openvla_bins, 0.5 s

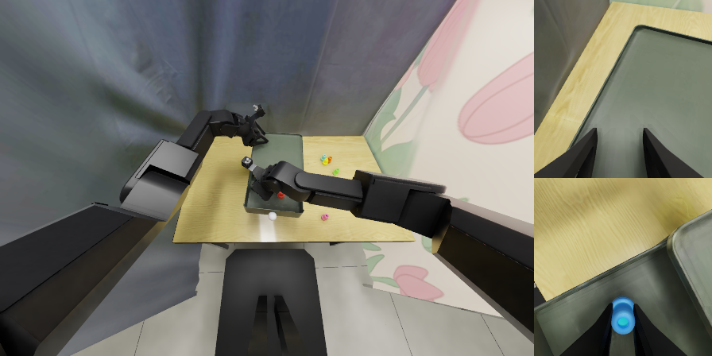R -29 33 544, -40 22 89, 56 -71 42, 18. L -12 -166 608, 75 11 66, 28 84 -46, 40. Base. Camera 672, 0 -49 -87

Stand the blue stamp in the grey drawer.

128 130 128 128 128 128 91 128 128 128 128 128 128 103 128 128 128
